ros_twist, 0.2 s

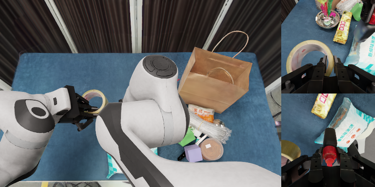R 356 33 213, -14 25 -96, -85 -53 -1, 27. L 410 157 172, 22 -57 -79, -94 -34 -2, 14. Camera 199 -23 872, 38 3 -92, 4 -100 -1

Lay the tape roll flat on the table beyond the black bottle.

right_twist: {linear: {x: 0.047, y: 0.281, z: -0.049}, angular: {x: -0.02, y: -0.02, z: -0.44}}
right_gripper: {position: 0.000}
left_twist: {linear: {x: 0.177, y: 0.234, z: -0.039}, angular: {x: 0.01, y: 0.02, z: 0.11}}
left_gripper: {position: 0.000}
